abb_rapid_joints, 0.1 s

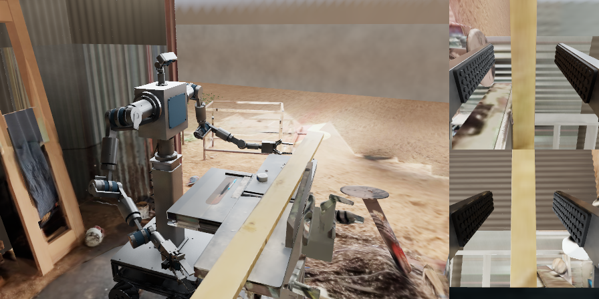R joints 99 -61 -73 -48 35 -21 82, 560 -828 17, 81 -59 0, 1 1 -100, 64. L joints -82 -66 99 -78 -54 -25 -62, 656 632 21, 99 15 0, 0 0 100, 65. Camera 992 -1672 847, -32 88 -34, 94 34 0
T_ROB_R: MoveAbsJ [99.5,-60.7,-73.2,-48.0,34.8,-21.1,82.4], vmax, fine, tool0;
T_ROB_R: g_MoveTo 64.3;
T_ROB_L: MoveAbsJ [-82.4,-66.1,98.7,-78.3,-53.6,-24.6,-62.4], vmax, fine, tool0;
T_ROB_L: g_MoveTo 64.6;

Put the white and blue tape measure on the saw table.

T_ROB_R: MoveAbsJ [98.9,-60.7,-73.1,-48.3,34.9,-21.0,82.5], vmax, fine, tool0;
T_ROB_R: g_MoveTo 65.8;
T_ROB_L: MoveAbsJ [-82.0,-66.5,98.6,-78.3,-53.7,-24.8,-62.3], vmax, fine, tool0;
T_ROB_L: g_MoveTo 65.3;
